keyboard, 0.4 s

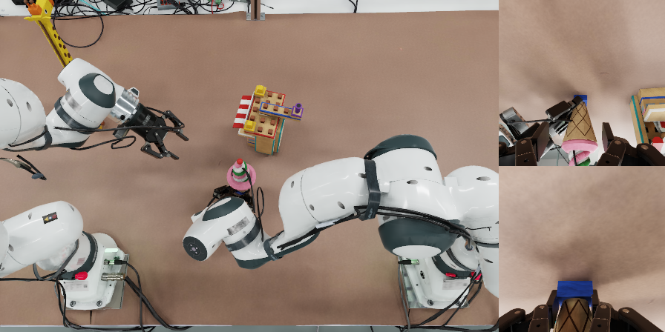R -39 1016 297, 29 73 63, -91 1 41, 40. L -220 874 388, 65 71 -29, 40 0 92, 63. Camera 1038, -1 94 35, 100 1 0

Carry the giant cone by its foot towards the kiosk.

R> d1 z17 L> x1
